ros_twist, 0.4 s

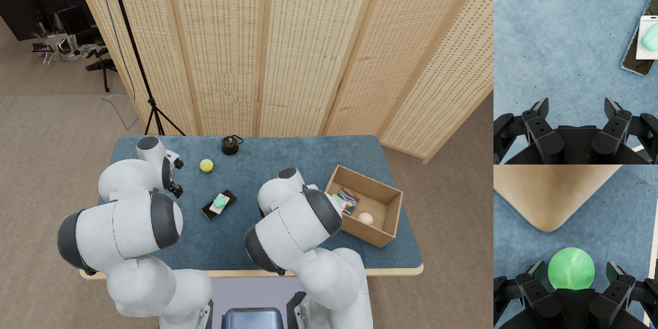R 338 -241 38, -21 -39 -90, -92 -23 31, 85. L 419 352 145, -1 0 -100, -46 -89 0, 78. Camera -136 39 1189, 56 -1 -83, 1 -100 2

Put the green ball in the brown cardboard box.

right_twist: {linear: {x: -0.001, y: -0.001, z: -0.001}, angular: {x: 0.00, y: 0.00, z: 0.00}}
right_gripper: {position: 0.085}
left_twist: {linear: {x: 0.000, y: 0.000, z: 0.000}, angular: {x: 0.00, y: 0.00, z: 0.00}}
left_gripper: {position: 0.078}
